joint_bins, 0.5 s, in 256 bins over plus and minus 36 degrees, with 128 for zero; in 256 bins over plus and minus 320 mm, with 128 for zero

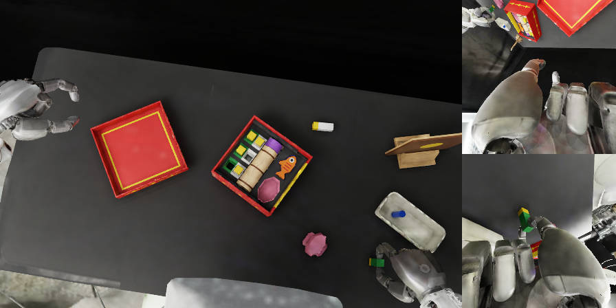R joints 104 -71 -74 106 -101 -42 -9, 250 -309 46, 0 26 -97, -100 1 1, 14, tips -45 -83 192, -44 -107 194, -26 -77 96, -8 -80 90, 10 -87 79. L joints 10 -100 65 95 -60 -3 21, 433 391 270, 19 -62 -76, 96 29 0, 30, tips -48 76 194, -46 114 194, -25 79 99, -6 81 93, 14 87 84. Camera 257 46 1030, 19 3 -98, 18 -98 0

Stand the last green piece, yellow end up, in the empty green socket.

176 90 109 147 111 164 138 0 128 128 128 128 128 128 128 128 128 128 128 128 128 128 128 128 128 128 128 128 128 128 85 128 128 128 128 128 128 128 128 128 128 128 128 128 128 128
